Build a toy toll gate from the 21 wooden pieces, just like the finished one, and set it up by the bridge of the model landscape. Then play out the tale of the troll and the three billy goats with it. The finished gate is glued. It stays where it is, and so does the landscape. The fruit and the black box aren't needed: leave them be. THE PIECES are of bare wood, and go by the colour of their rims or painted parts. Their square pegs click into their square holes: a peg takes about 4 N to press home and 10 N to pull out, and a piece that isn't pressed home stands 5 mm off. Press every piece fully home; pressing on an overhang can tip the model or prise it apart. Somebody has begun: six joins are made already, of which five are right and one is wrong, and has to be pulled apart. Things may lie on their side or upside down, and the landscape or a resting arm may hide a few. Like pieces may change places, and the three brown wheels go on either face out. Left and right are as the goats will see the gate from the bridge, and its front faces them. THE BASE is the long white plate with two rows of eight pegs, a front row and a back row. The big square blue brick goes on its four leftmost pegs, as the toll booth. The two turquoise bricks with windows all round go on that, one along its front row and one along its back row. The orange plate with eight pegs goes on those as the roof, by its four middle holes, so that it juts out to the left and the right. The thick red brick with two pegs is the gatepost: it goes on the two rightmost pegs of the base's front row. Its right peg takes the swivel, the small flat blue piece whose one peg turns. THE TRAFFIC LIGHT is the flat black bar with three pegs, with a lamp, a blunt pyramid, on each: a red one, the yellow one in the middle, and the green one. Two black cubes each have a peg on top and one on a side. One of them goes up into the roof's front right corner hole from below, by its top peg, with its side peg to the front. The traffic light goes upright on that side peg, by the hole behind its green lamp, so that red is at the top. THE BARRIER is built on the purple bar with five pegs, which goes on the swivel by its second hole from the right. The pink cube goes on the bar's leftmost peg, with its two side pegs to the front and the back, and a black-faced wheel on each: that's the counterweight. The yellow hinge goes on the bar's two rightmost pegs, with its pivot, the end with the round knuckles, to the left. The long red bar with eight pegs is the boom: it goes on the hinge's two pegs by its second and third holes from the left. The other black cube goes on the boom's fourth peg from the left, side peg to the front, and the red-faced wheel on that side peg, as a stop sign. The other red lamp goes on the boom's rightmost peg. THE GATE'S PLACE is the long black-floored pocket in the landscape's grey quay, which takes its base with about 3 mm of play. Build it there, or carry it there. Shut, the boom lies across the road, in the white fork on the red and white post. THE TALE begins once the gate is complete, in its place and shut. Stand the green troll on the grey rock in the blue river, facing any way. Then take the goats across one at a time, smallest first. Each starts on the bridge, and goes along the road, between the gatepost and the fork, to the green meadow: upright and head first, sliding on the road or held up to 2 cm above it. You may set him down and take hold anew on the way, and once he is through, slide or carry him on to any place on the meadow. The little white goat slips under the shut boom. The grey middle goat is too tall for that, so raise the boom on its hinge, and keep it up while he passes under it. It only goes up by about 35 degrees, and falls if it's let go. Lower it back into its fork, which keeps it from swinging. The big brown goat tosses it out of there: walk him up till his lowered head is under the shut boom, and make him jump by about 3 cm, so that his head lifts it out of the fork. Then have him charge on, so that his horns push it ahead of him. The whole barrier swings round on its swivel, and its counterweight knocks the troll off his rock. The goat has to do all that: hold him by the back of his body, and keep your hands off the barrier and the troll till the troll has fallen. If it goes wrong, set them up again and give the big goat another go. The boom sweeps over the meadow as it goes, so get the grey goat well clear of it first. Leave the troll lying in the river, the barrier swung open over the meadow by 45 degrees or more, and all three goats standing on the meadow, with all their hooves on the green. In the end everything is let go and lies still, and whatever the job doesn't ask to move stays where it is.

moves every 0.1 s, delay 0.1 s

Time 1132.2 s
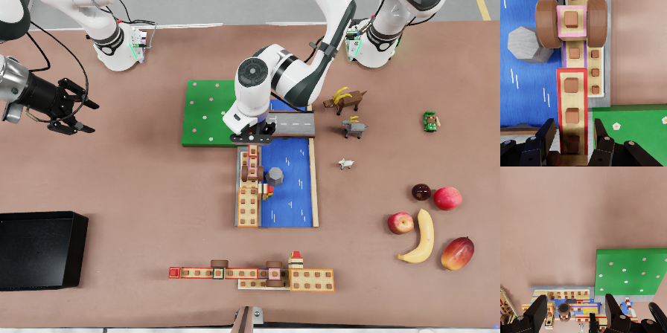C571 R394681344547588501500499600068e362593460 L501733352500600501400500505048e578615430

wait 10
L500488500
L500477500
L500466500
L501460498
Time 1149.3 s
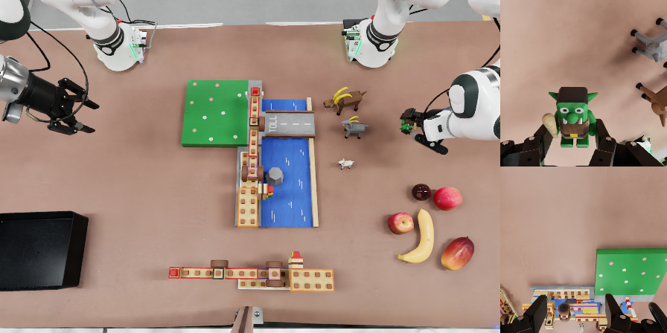C571 R394681344547588501500499600068e362593460 L636739373486586549413466534051e621600426

L455495481499511515490
L460498483499510513490
L460499483499510513490
L458500482499511514490
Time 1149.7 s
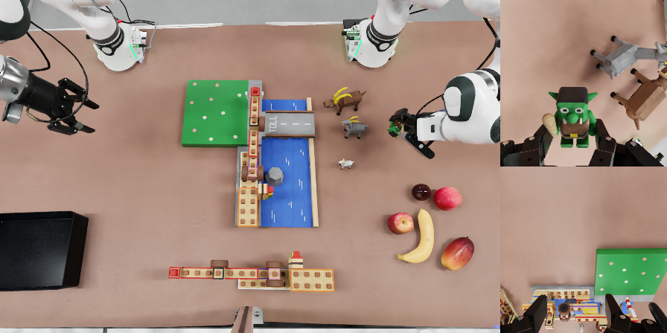C571 R394681344547588501500499600068e362593460 L623736367477585548424454546051e620601425

L463502484499510513490
L462503482499510513490
L460504481498511514490
L465505483499509512490
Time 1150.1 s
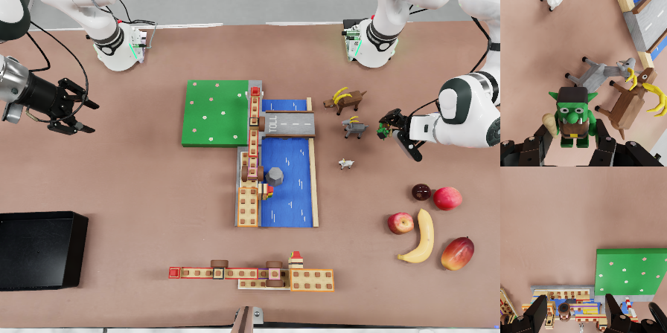C571 R394681344547588501500499600068e362593460 L613733364470583547436446554051e619601425

L463505483498510513490
L460505482497511515490
L466506484498509513490
L463506483498510513490
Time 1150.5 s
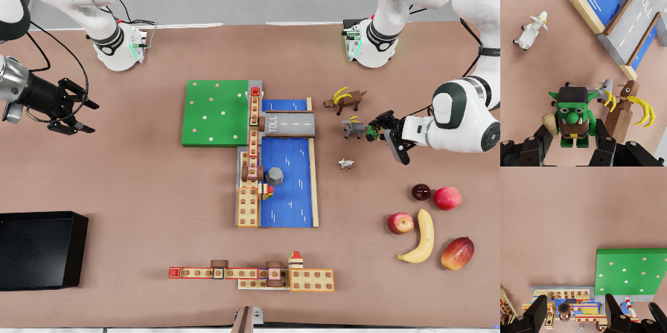C571 R394681344547588501500499600068e362593460 L602732359463581546450441564051e617602423

L460506482497510515490
L464507484497509513490
L462507484497509513490
L459507483496510514490
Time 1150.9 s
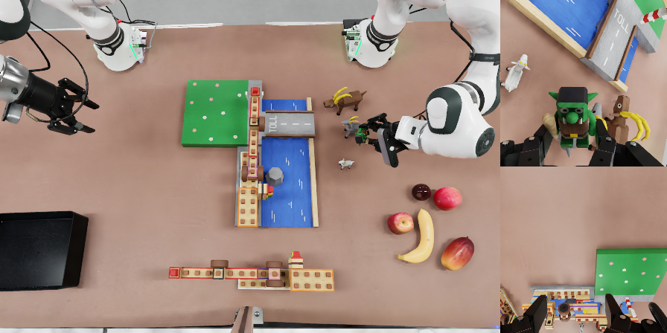C571 R394681344547588501500499600068e362593460 L590730355455578544467440572051e615604420

L464507485497508513490
L461507484496509513490
L458507483495509515490
L462508485496508513490
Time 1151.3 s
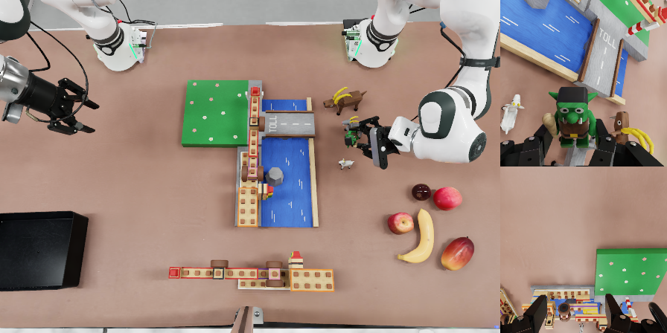C571 R394681344547588501500499600068e362593460 L580728350449575542482442580051e614605418

L460508485495509513490
L457508484494509514490
L461508485495508513490
L458508484494508513490
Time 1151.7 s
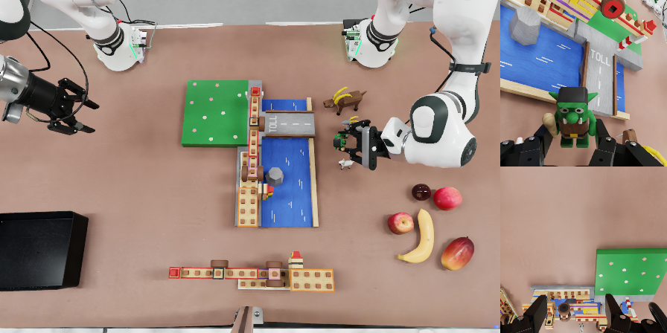C571 R394681344547588501500499600068e362593460 L570726347443571541495447585051e612606416

L456509483494508514490
L459509484494507513490
L457510484494507513490
L454510482493508514490
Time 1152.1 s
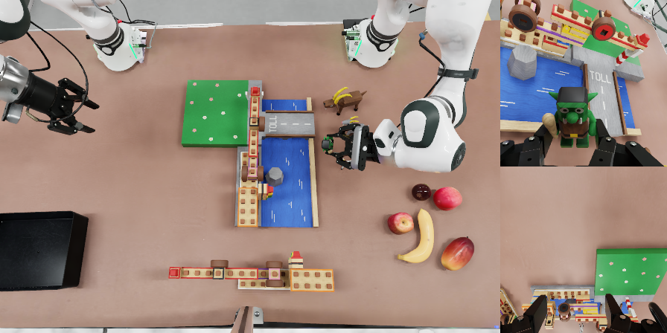C571 R394681344547588501500499600068e362593460 L559724343437567539508456589051e610608414

L457511483493507513490
L454512482493507513490
L452512481492506513490
L453513481492506512490
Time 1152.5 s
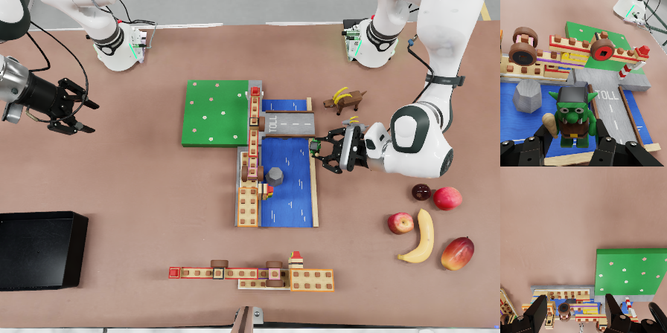C571 R394681344547588501500499600068e362593460 L548721338431562537520467592051e608611411

L451515480492506512490
L449516480491505512490
L448518479491505512490
L450524480491505512490
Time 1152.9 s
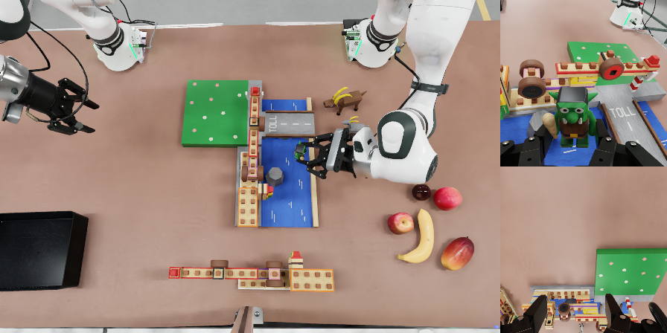C571 R394681344547588501500499600068e362593460 L534720333426557534530483594051e605615408

L454529482492504511490
L460532484494503509490
L467531487496502507490
L477532491498502505490e495527477
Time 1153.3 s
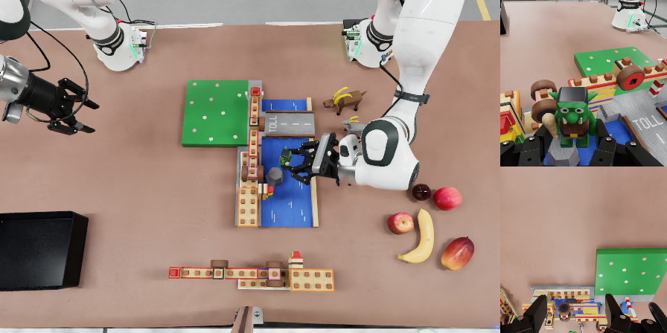C571 R394681344547588501500499600068e362593460 L524722329422554533535494593051e603619404

L484532494500501504490e497524480
L488531496501500504490
L491530498501500503490
L491529498
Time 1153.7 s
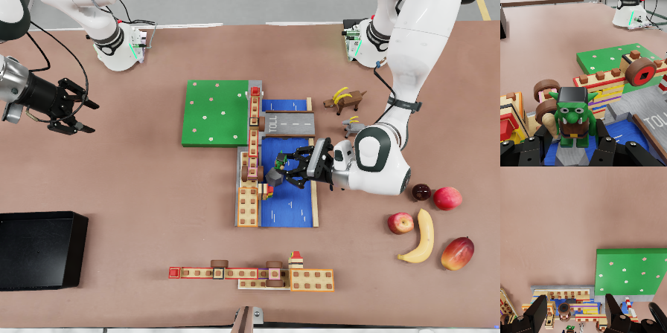C571 R394681344547588501500499600068e362593460 L522727328421553533537498593051e602622401

L489527499
L488527499502499503490
L488527500502499503490
L489525500502499502490
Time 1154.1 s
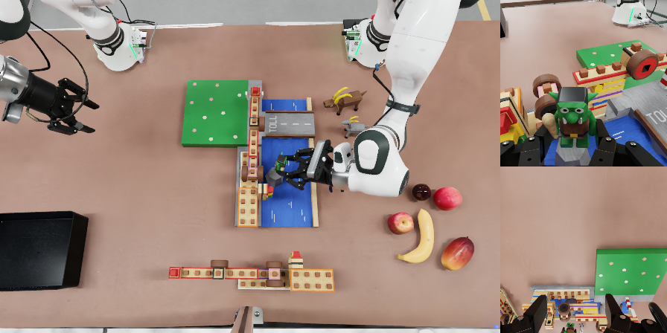C571 R394681344547588501500499600068e362593460 L522730327421552532538499593051e602624400

L489523500
L489519499
L489518499502499502490
L490518500502499502490
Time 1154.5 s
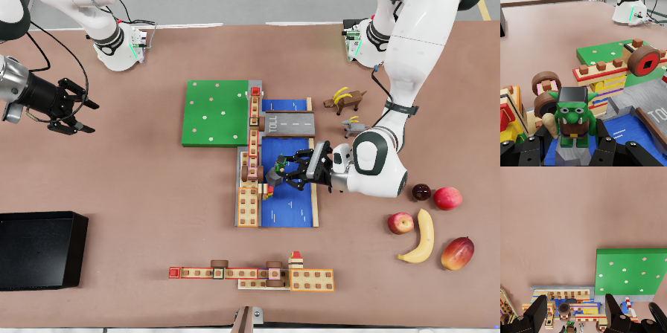C571 R394681344547588501500499600068e362593460 L522731327421552532538500593051e602625399

L490518500502499502490
L491517500
L494513500
L497506499
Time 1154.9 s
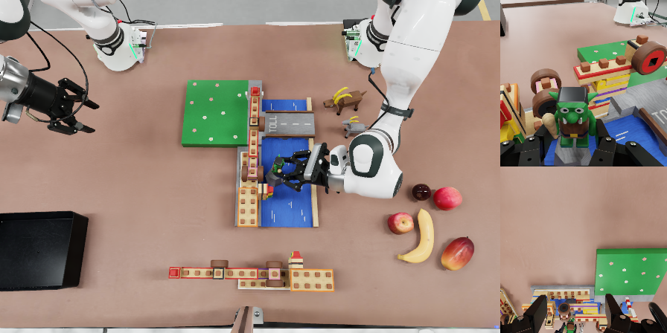C571 R394681344547588501500499600068e362593460 L520735328420551532537499593051e601627398

hold
L501496499
L501495501
L501496502
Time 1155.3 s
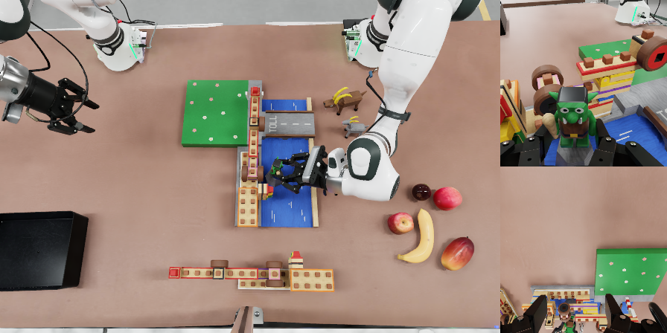C571 R394681344547588501500499600068e362593460 L519736327420550532537499593051e601629396

L501497504
L501497504
L501497504
L501497504
L501498504
L502499504
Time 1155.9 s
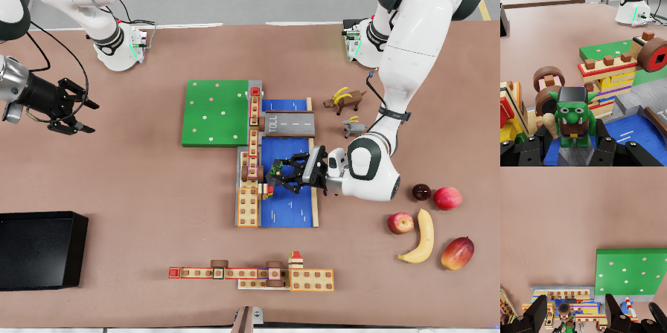C571 R394681344547588501500499600068e362593460 L519736326420550532537499593051e601629396

L502500504
L501500503
L501500502
hold
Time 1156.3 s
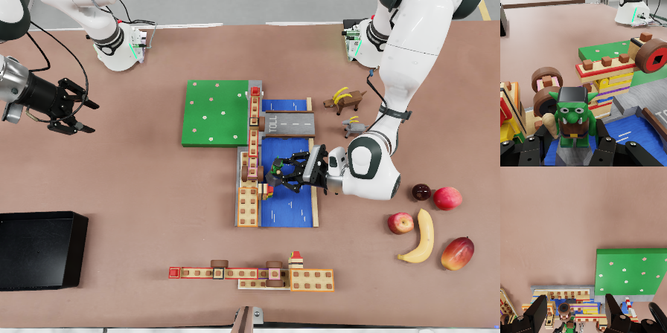C571 R394681344547588501500499600068e362593460 L519736327420550532537499593051e601628397

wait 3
L499504500
L499508500
L498511500
L498513499
L497513498501500500490
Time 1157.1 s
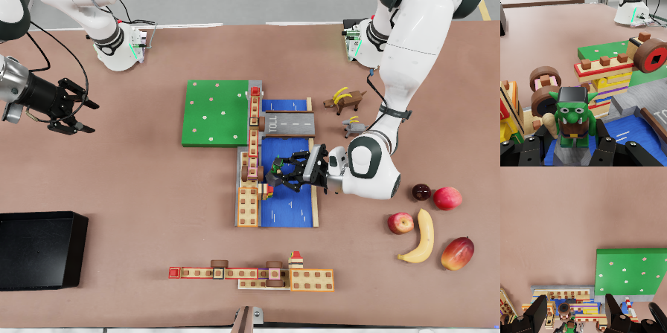C571 R394681344547588501500499600068e362593460 L520736328420550533537498593051e601628397

L497514497
L496516496
L496516496
L496516495
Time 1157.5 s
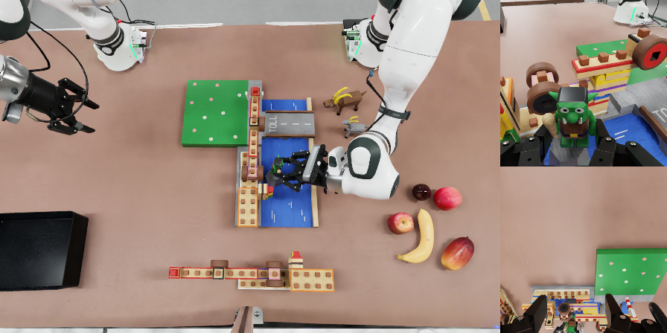C571 R394681344547588501500499600068e362593460 L520738329420550533537497593051e601629397

L496513494
L495510493
L495508492
L495508491
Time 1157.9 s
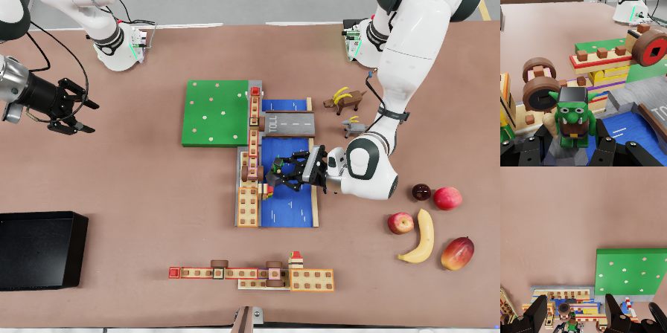C571 R394681344547588501500499600068e362593460 L520740329420550534537496593051e601630396

L495508491
L495508491
L495507492
L496506493
L497504495
L499501497
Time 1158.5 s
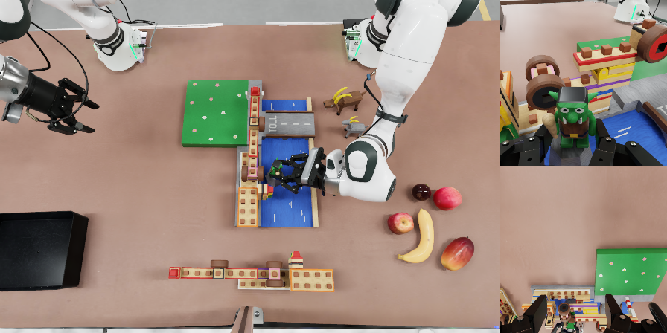C571 R394681344547588501500499600068e362593460 L519741328420550533537497593051e600631395

hold
hold
hold
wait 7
L501500501500500499530
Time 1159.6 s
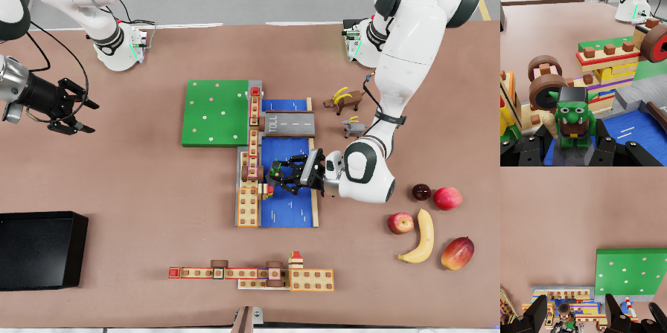C571 R394681344547588501500499600068e362593460 L518741327420550533537498593051e600632394

L501500501500500499530
L501500501500500499530
L501500502500500500522
L500498504500501500511
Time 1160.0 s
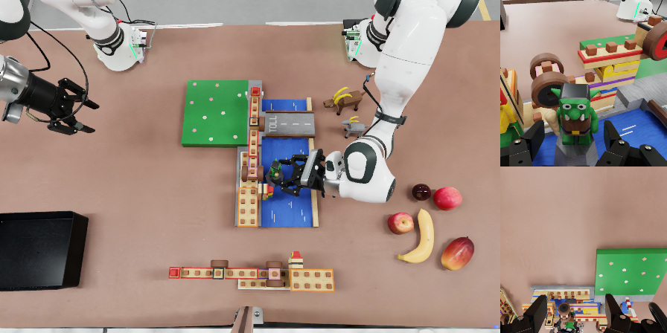C571 R394681344547588501500499600068e362593460 L519742326420550532536498593076e600632394

L500498503
L500497503
L500497503
L500497503
L500497503
L500498503
L500499503
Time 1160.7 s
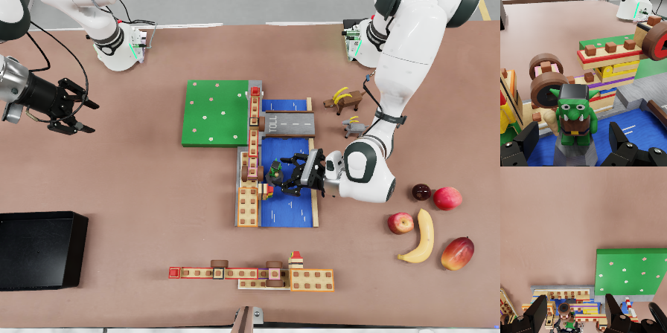C571 R394681344547588501500499600068e362593460 L519742327420550532536498593081e600632395

L508495499
L516490495
L523486492
L530484490
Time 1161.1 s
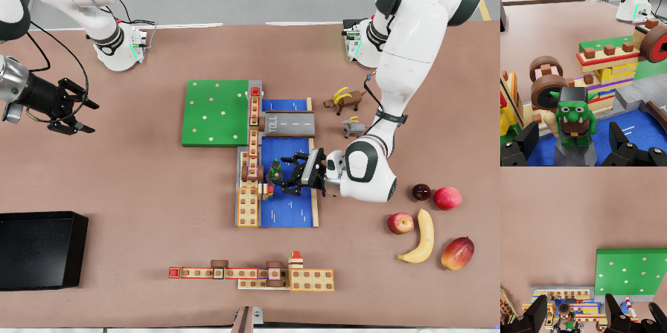C571 R394681344547588501500499600068e362593460 L520740326420550532536499593081e601631395

L535485491
L537488494
L542491498501499497500
L547495502501497496500
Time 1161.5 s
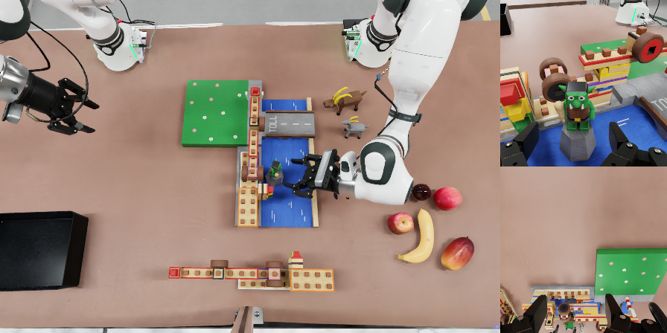C571 R394681344547588501500499600068e362593460 L529735323419550531535499594081e605628396

L540497505500497496500
L543498509500496495500
L545500511500495494500
L549502512499493493500
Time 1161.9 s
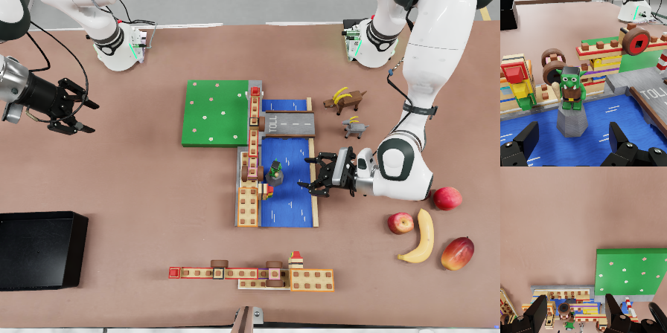C571 R394681344547588501500499600068e362593460 L540734323419551528531498595081e608624398

L552504512499492492470
L553505514499491492470
L552505514499491492471
L552506515498490492486
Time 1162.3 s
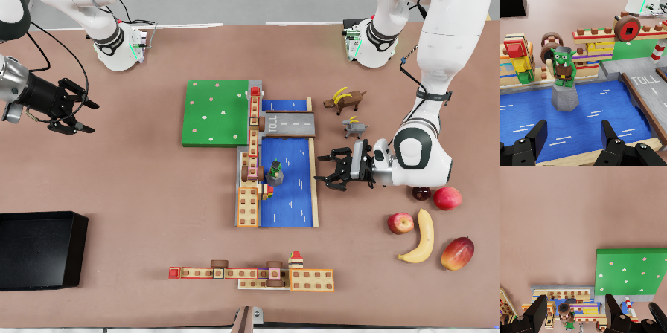C571 R394681344547588501500499600068e362593460 L555735327420556520521496598051e612617404

L551506515498490492500
L550505514498489492500
L550504513498489493500
L550504512498489493500
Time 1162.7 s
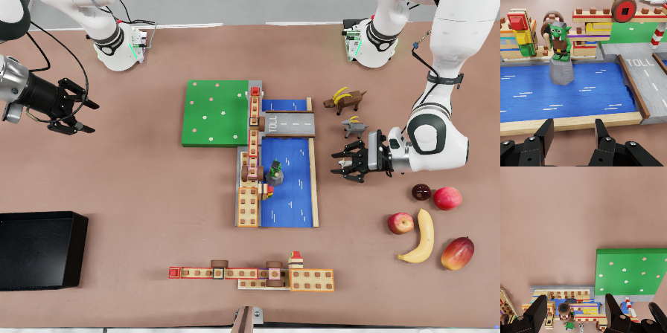C571 R394681344547588501500499600068e362593460 L568737331422561512512496599050e615611409

L549503511498489494500
L549504511498489494500
L549504510498489495500
L548504509498489495500
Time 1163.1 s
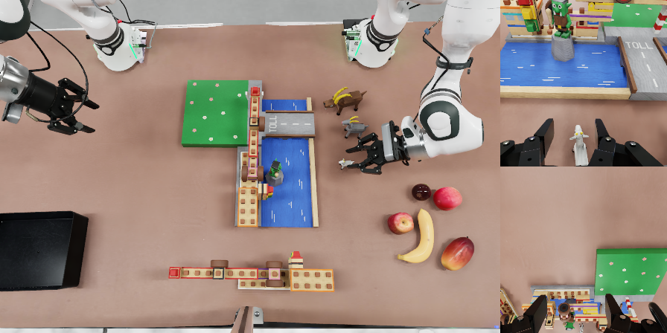C571 R394681344547588501500499600068e362593460 L582740336425566504502496600050e619607414

L544506507497489496500
L538508505497490496500
L532508502497491497500
L525506498497492498500
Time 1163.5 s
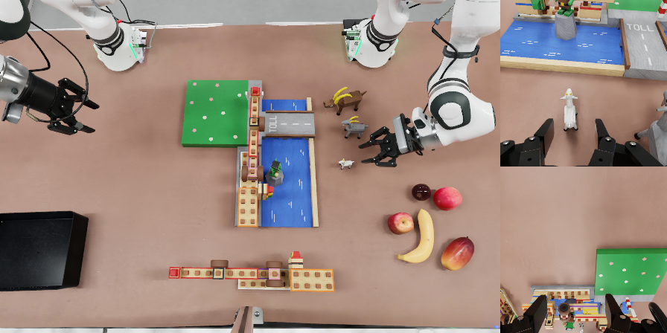C571 R394681344547588501500499600068e362593460 L595743342428569497493497600050e622604418

L513506493497494499500
L504505489498495499500
L498505487498496499500
L496506486498496499500
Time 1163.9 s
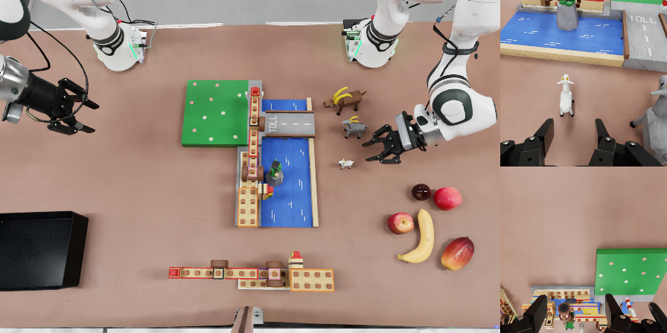C571 R394681344547588501500499600068e362593460 L598746344429570494489497599050e623604418

L495508486498496499500
L495510486498497499500
L495512487498497499500
L496512486498497499500
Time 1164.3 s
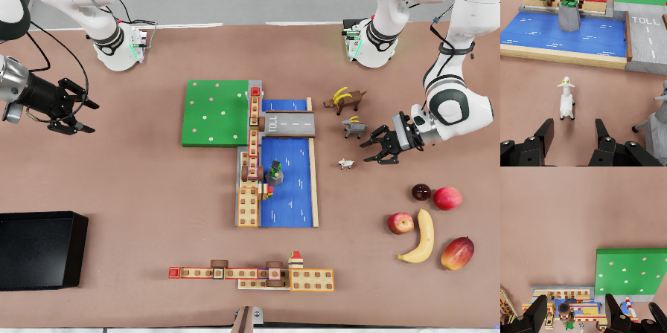C571 R394681344547588501500499600068e362593460 L596746343429570493488498599050e622604418

L498511486498497498500
L500509486499498498500
L501507486
L502506486
